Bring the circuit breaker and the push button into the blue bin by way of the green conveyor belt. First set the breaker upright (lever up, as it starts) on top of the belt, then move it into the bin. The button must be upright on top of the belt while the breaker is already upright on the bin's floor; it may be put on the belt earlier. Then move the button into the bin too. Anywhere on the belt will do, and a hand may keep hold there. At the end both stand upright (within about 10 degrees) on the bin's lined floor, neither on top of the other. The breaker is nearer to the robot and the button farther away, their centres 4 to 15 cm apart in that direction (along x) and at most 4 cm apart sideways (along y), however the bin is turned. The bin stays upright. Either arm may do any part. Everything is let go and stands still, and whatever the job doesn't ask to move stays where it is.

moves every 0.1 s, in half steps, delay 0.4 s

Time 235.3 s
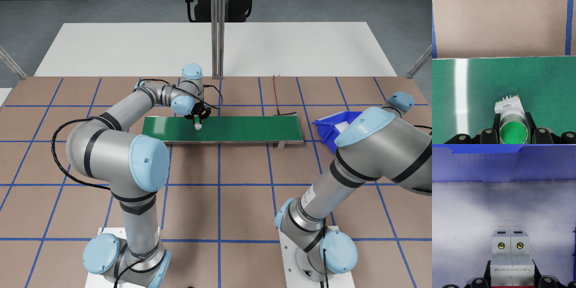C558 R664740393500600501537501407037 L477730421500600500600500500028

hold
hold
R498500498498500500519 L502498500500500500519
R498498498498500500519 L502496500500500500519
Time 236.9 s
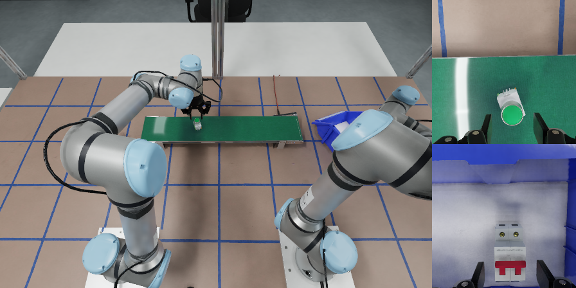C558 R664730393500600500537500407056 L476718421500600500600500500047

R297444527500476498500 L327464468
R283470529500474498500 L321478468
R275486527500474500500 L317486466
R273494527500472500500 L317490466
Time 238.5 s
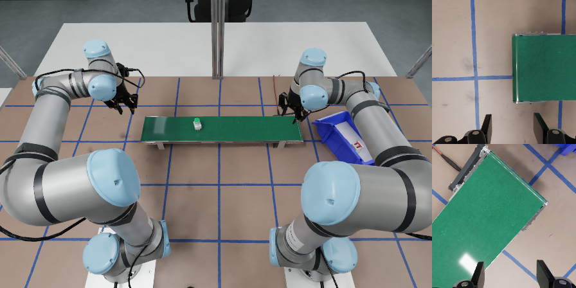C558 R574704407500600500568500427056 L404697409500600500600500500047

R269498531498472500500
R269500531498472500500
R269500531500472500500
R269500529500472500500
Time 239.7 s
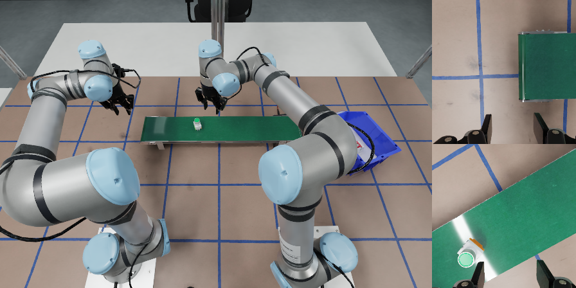C558 R492706419501600500588499453056 L402698409500600500600500500047

R482524502
R492512500
R496504500
hold
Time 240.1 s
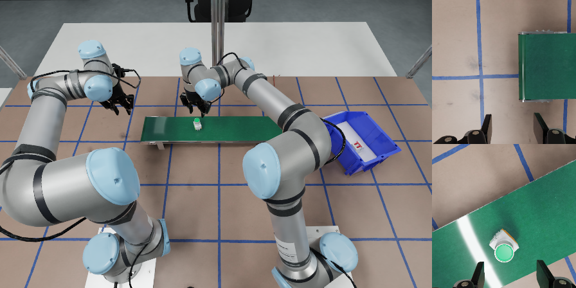C558 R478715421501600500590499457056 L402698409500600500600500500047

hold
hold
R502518500
R504536502
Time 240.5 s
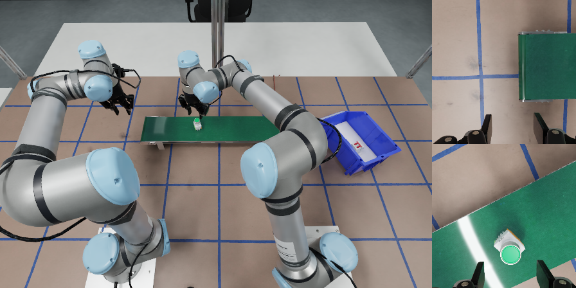C558 R476717421501600500591499458056 L402698409500600500600500500047

R506558502
R508574504
R508574504
R506570502
R504550502
R504532500
R504518500
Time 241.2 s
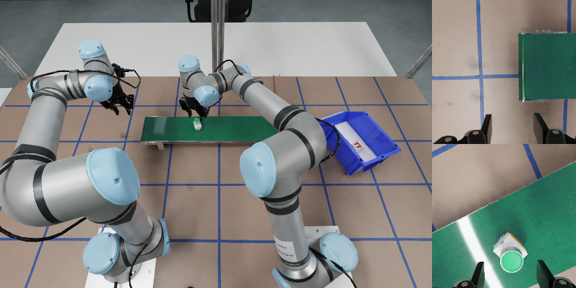C558 R476723421501600500591499458056 L402698409500600500600500500047

R504510500
R502506500
R502504500
hold
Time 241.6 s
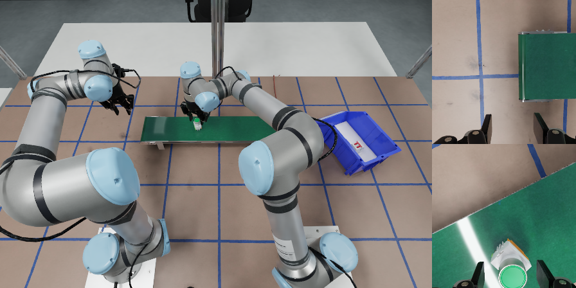C558 R477730421501600500591499458056 L402698409500600500600500500047

hold
hold
R502500500498500502460
R502500500500500502460
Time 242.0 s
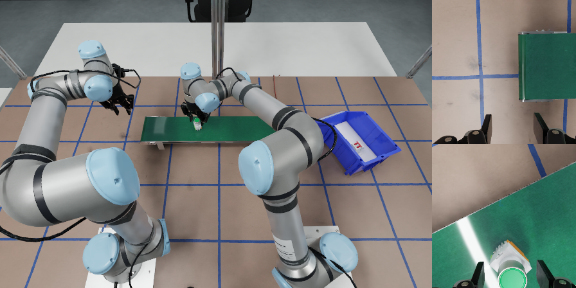C558 R477731421501600500591499458056 L402698409500600500600500500047

R500500500500500502460
R500498500
R500496502500500500460
R500494502500500500467
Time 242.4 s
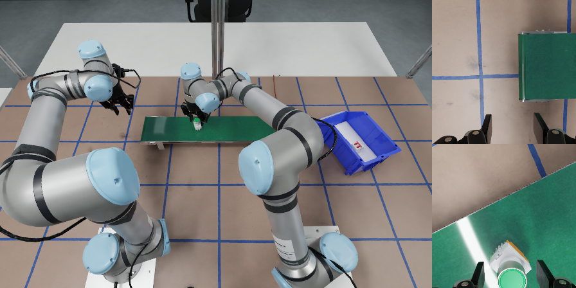C558 R477731421500600500591499458056 L402698409500600500600500500047

R502472500500500500472
R502452500500500500472
R516412500500500500472
R528378501500502500490
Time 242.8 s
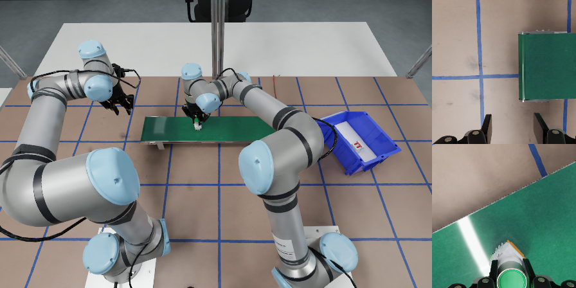C558 R477731421500600499591500458028 L402698409500600500600500500047

R570360500500510500490
R610354497500516500490
R654380496502522500490
R686410494502524500490
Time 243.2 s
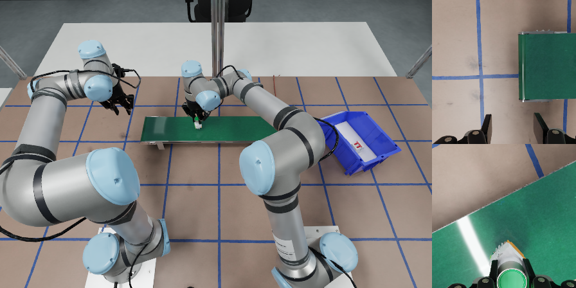C558 R478727421500600499591499458028 L402698409500600500600500500047

R710444491500526500490
R722468491500526500490
R728482493500528500490
R730490493502528500490
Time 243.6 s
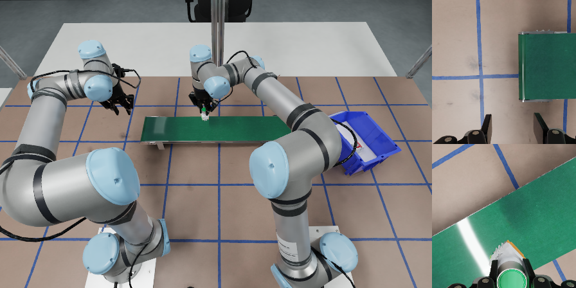C558 R489711422500600499588499453028 L402698409500600500600500500047

R732494493502528500490
R732494491502528500490
R732496491502528500490
R732496491500528502490
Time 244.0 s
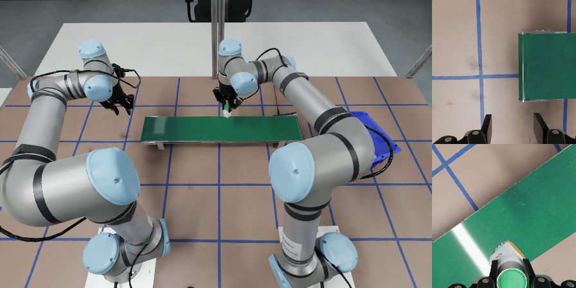C558 R515706421500600499582499443028 L402698409500600500600500500047

R732496491500528502490
R732496493500528502490
R732496493500528500490
R732496493502528500490
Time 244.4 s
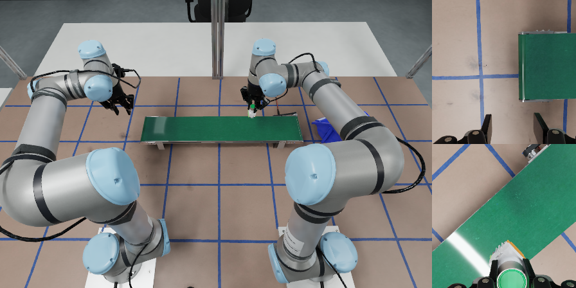C558 R543706420500600499575500434028 L402698409500600500600500500047

R734496491502526500490
R734496491502526500490
R734496491500526500490
R734496491500528500490
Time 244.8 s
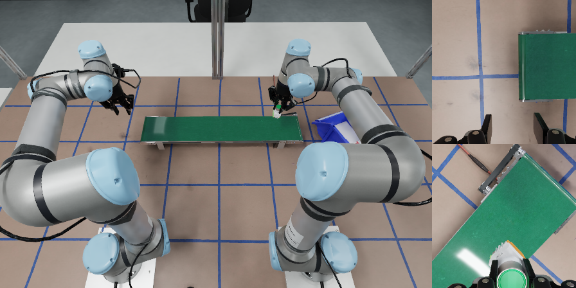C558 R571706420499600499567500426028 L402698409500600500600500500047

R732496491500528500490
R732496493500528500490
R734498493500528500490
R734498493500528500490
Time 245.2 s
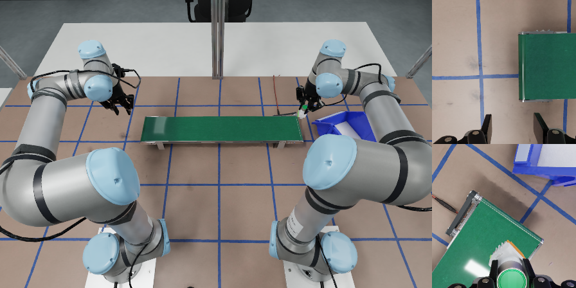C558 R600706419499600500558500419028 L402698409500600500600500500047

R724502493500526500490
R712506493500524500490
R676516494500516500490
R642526495500510500490
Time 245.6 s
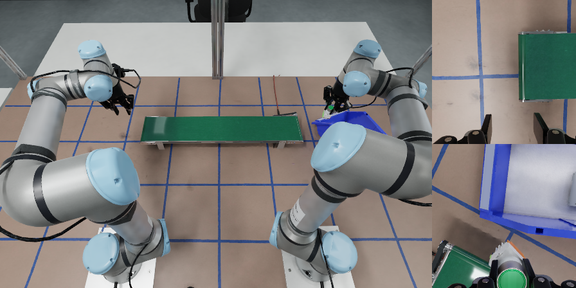C558 R627706418499600500548500412028 L402698409500600500600500500047

R596522496
R560516499
R532508499
R516502502
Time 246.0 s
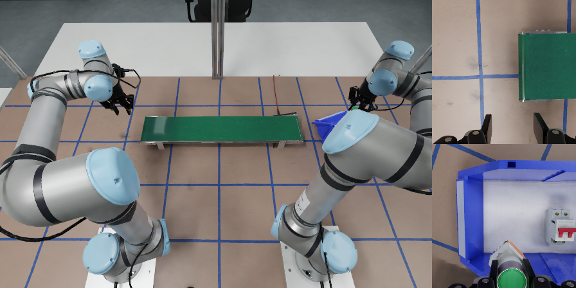C558 R653707417499600500539500408028 L402698409500600500600500500047

R506498502
hold
R498496502
R496496502
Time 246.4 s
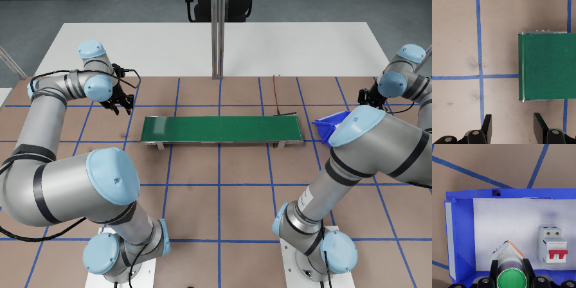C558 R662709417499600499538500407028 L402698409500600500600500500047

R496496500
R496496500
R496498500
R496498500
R496498500
R496498500
R496498500
R496498500
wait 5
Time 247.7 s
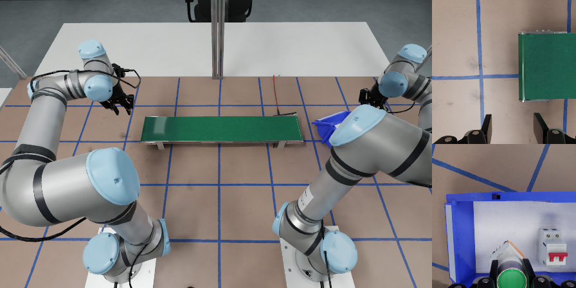C558 R662709417499600500538500407028 L402698409500600500600500500047

R504526498
R506552498500502500490
R508590498
R510626498500504498490
R508646498
R506658498
R506644498
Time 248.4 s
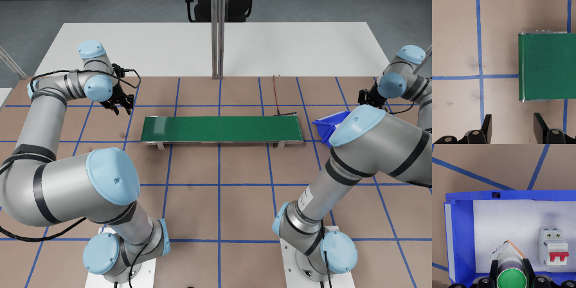C558 R662711417499600500538500407028 L402698409500600500600500500047

R504628498
R504598498
R502572498
R502546500
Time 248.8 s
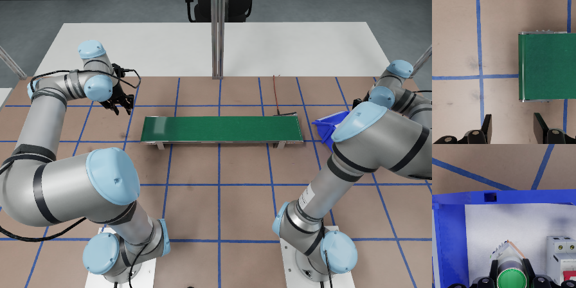C558 R663727417500600500537500407028 L402698409500600500600500500047

R502528500
R504516500
R504510500
R504506500
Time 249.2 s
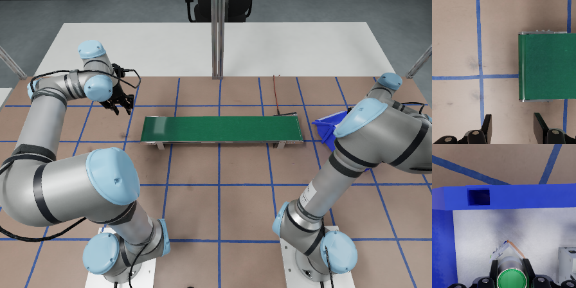C558 R663740417500600500536500407028 L402698409500600500600500500047

R502504500
R502504500
hold
hold
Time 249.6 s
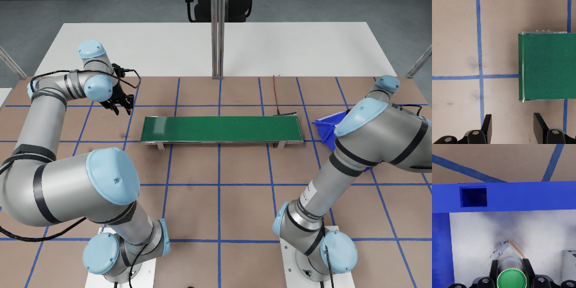C558 R663742417500600500536500407028 L402698409500600500600500500047

R502502500500500500519
R502500500500500500519
R502498500500500500519
R502498500500500500519
R502480500500500500519
R502464500500500500505
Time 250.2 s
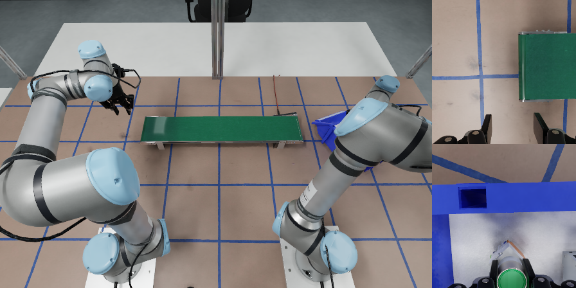C558 R663743417500600500536500407028 L402698409500600500600500500047

R502430500
R502400500
R500370500
R500348500
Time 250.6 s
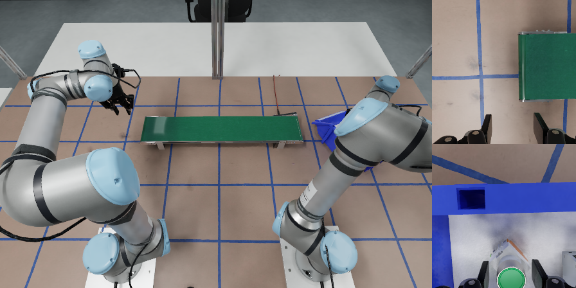C558 R663742417500600500536500407047 L402698409500600500600500500047

R500340500
R500340500
R500358500
R500378500
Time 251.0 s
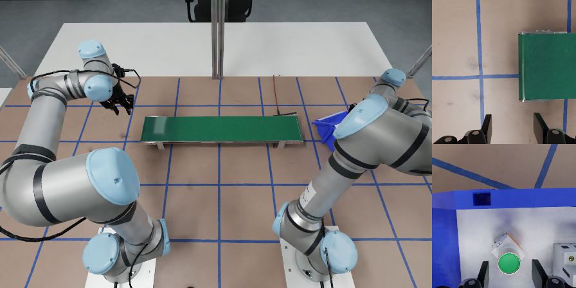C558 R663732417500600499536500407047 L402698409500600500600500500047

R500414500
R500444500
R500468500
R500482500
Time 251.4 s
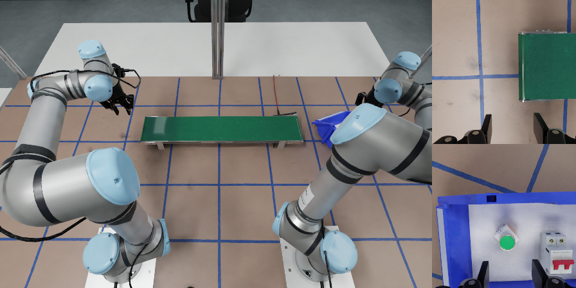C558 R663714417500600499536500407047 L402698409500600500600500500047

R500490500
R500496500
hold
hold
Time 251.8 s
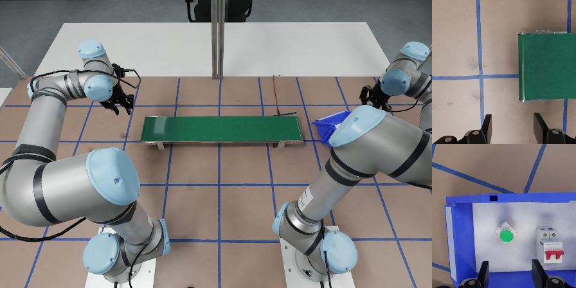C558 R663706417500600500536500407047 L402698409500600500600500500047

R502504500
R502506500
R502504500
R500506500
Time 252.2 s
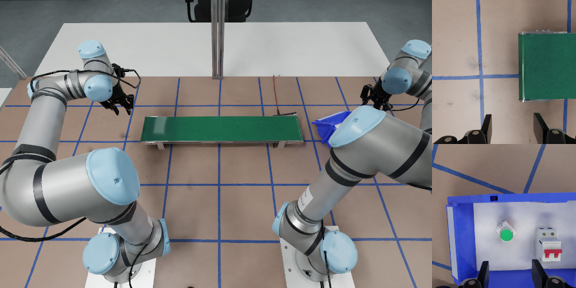C558 R663705417500600500536500407047 L402698409500600500600500500047

R500506500
R500506500
R500504500
R500504500
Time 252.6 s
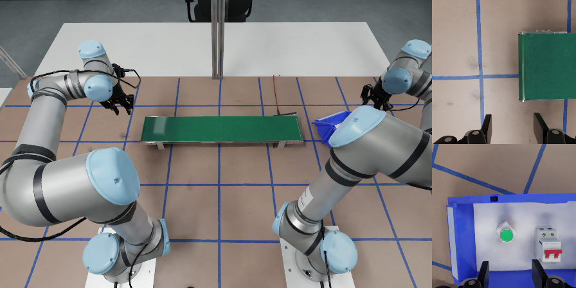C558 R663705417500600500536500407047 L402698409500600500600500500047

R500504500
R500504500
R500504500
R500504500
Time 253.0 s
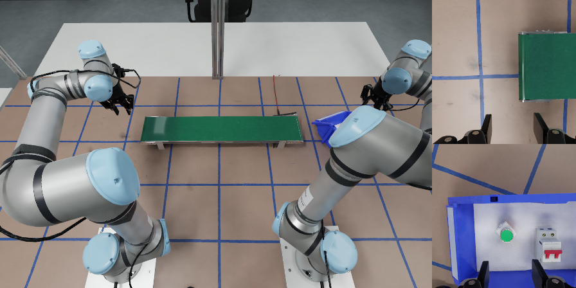C558 R663705417500600500536500407047 L402698409500600500600500500047

hold
hold
hold
hold
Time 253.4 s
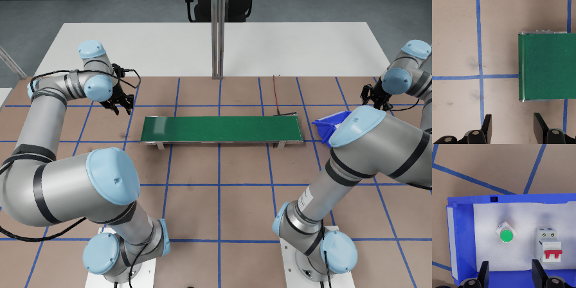C558 R663705417500600500536500407047 L402698409500600500600500500047

hold
hold
hold
hold
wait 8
done
